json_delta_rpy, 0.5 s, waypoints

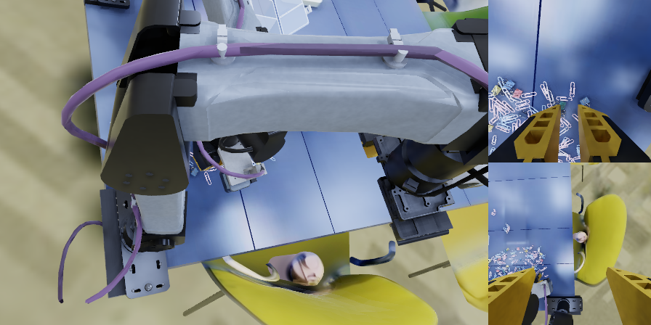R 276 -353 304, 46 1 -89, 0 -100 -2, 93. L 145 -194 39, 4 -20 -98, -97 -23 0, 19. Camera -91 -434 626, 43 34 -84, 90 -22 38

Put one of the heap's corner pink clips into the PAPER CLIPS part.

{"right": {"position": {"x": -0.1, "y": 0.1, "z": 0.0}}, "left": {"position": {"x": -2.0, "y": -19.2, "z": 2.7}, "rotation": {"roll": -2.7, "pitch": -0.5, "yaw": 1.2}}}
